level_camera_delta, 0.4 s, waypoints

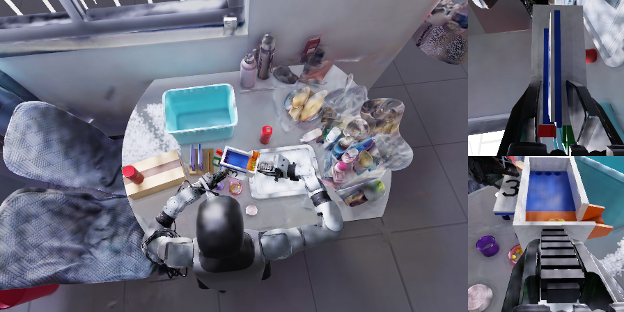R 97 895 315, -91 34 24, 26 1 96, 22. L -31 890 296, 81 12 57, -16 99 2, 23. Camera 1068, -1 93 37, 100 1 0

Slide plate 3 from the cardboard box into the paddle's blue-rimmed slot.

R501500502500501500478 L477495480492499500501
